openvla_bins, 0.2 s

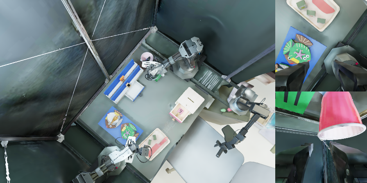R 116 -260 1470, 7 -59 80, -99 -14 -1, 32. L -50 365 1229, 1 23 97, -13 97 -22, 52. Camera 1511, -1 -22 -97

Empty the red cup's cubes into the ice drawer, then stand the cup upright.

127 128 127 127 126 130 133 128 128 128 128 128 128 219
